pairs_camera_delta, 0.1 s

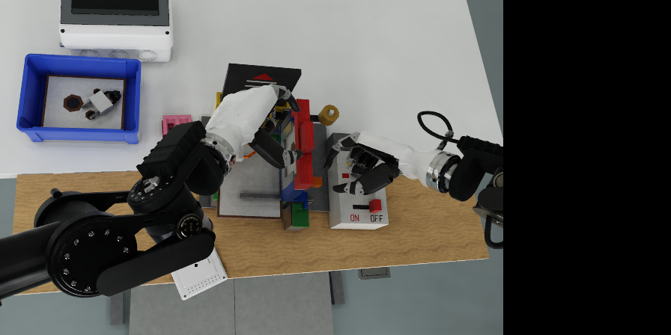R 127 15 678, -95 30 -3, -28 -86 42, 31, tips -112 113 151, -125 168 165, -106 114 121, -122 112 104, -143 110 95. L 63 -52 608, 87 14 47, -1 -95 30, 60, tips 47 99 186, 50 191 196, 52 125 145, 71 129 131, 93 133 126. Camera 774, 17 -29 -94

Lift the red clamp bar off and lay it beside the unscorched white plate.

R: position x=+1 y=-3 z=+12 rotation rx=+2.9 ry=+1.3 rz=-2.4 grip=+5 thumb thumb_x=+0 thumb_y=+0 thumb_z=+0 index index_x=+0 index_y=-1 index_z=+0 ring ring_x=+0 ring_y=+0 ring_z=+0 | L: rotation rx=-0.1 ry=+0.0 rz=+0.0 grip=-1 thumb thumb_x=+0 thumb_y=+0 thumb_z=+0 index index_x=+0 index_y=+0 index_z=+0
